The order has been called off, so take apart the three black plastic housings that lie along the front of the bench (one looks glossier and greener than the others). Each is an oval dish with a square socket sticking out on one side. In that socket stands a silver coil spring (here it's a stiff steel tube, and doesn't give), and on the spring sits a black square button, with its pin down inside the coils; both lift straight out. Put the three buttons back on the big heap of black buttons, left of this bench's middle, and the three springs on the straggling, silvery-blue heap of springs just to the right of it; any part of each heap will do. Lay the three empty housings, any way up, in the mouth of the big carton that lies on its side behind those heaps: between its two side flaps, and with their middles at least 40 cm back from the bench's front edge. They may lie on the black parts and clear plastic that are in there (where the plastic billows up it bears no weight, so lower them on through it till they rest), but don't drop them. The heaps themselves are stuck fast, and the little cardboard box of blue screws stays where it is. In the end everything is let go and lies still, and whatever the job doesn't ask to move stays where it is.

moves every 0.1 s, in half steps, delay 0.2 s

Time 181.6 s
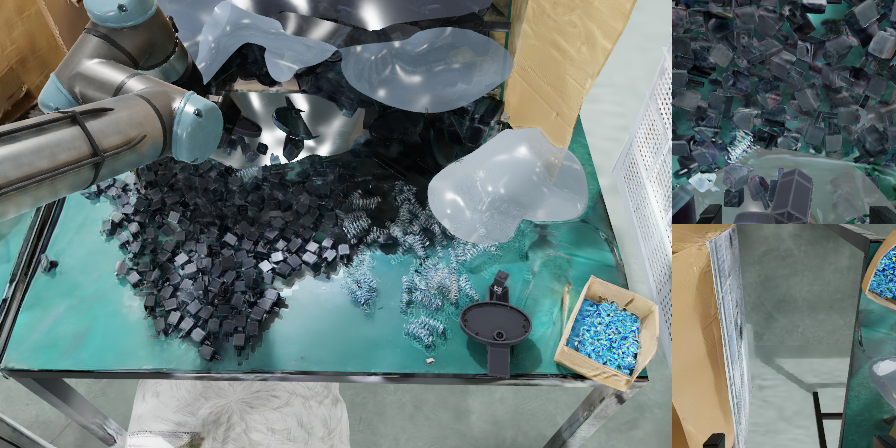C556 R638610339503588547400501506087 L437683426509596526406500534088

L520498496
L576500485498504501500
L658504463498508501500
L751508430498514501500
L721512435497512503500
L782514399496516501500
L714514418498512501500
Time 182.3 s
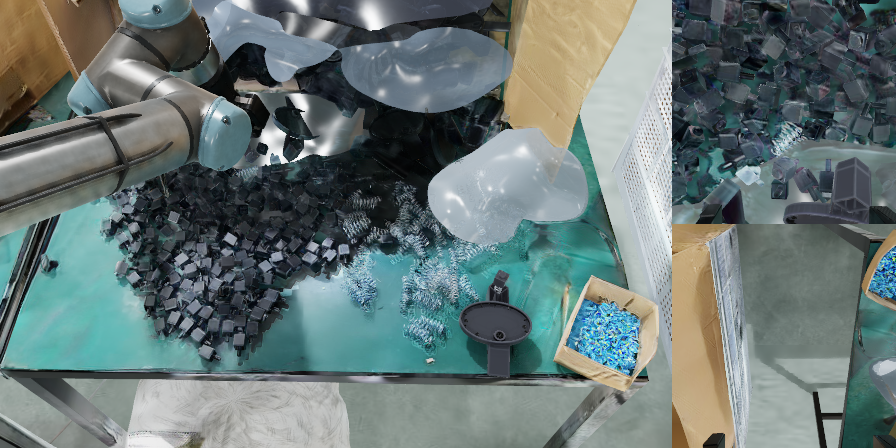C556 R638610339503588547400501506087 L457682421510596525407500538088

L775516373498514501500
L711514396498512501500
L769516344498514501500
L706514374498512501500
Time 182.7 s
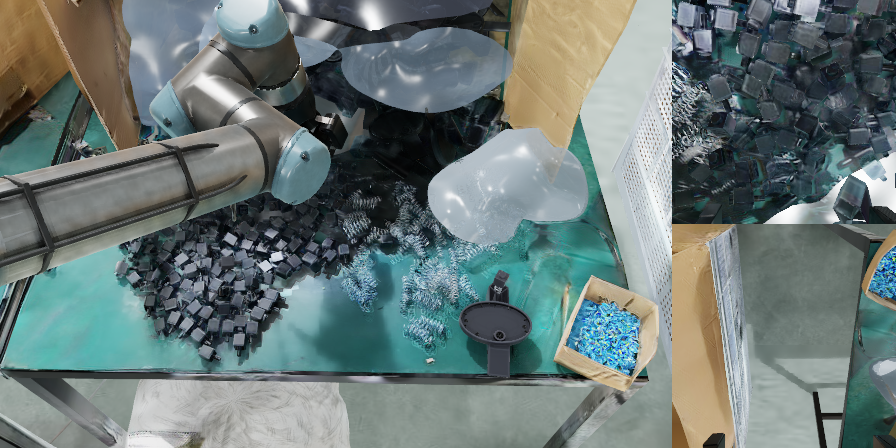C556 R638610339503588547400501506087 L483683412511596524409500542088

L752516321498514501500
L690514359498512501500
L722516313498514501500
L665514354498510501500
